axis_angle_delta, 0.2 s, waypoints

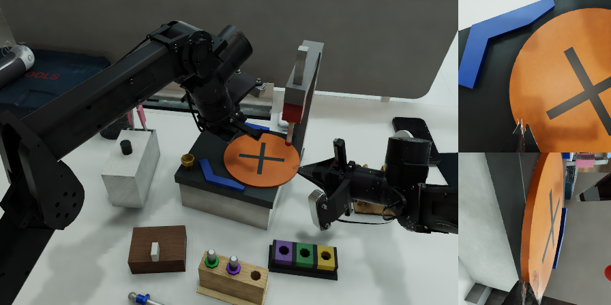R 458 -118 105, 38 87 -31, 11 29 95, 0. L 479 34 143, 32 -17 -93, -47 -88 -1, 0. Camera -26 -71 606, 70 15 -70, 20 -98 0

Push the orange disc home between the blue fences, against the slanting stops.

right position: 0.5 1.5 -0.1; rotation: -0.01 0.14 -0.99 0.6
left position: 0.0 0.0 0.0
